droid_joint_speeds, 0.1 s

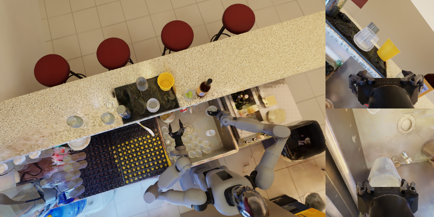R joints 36 51 -92 99 -28 12 -51, 571 -175 349, 42 3 -91, 12 99 9, 75. L joints 35 -24 -12 -137 -122 -9 -63, 548 220 690, 98 -11 -18, 6 -68 73, 101. Camera 449 338 1949, 17 -5 -98, -29 -96 0

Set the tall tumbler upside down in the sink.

[-0.09, 0.04, -0.05, -0.06, -0.09, -0.04, 0.08, 0.67, -0.12, 0.04, 0.06, 0.01, 0.03, 0.14, -0.09, 0.00]
